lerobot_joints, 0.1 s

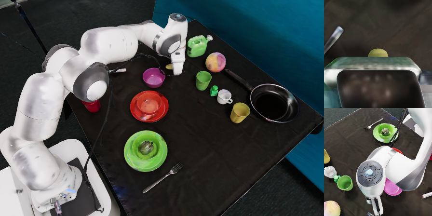R joints 12 38 -1 -79 0 119 86, 714 149 85, 0 0 -100, -47 -88 1, 29. Camera 230 -435 860, 31 44 -84, 82 -57 0
{"j1.pos": 12.1, "j2.pos": 38.5, "j3.pos": -0.7, "j4.pos": -79.0, "j5.pos": 0.5, "j6.pos": 118.9, "j7.pos": 85.8, "grip.pos": 36}

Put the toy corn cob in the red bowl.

{"j1.pos": 12.1, "j2.pos": 38.3, "j3.pos": -0.7, "j4.pos": -79.4, "j5.pos": 0.5, "j6.pos": 119.3, "j7.pos": 85.8, "grip.pos": 0}
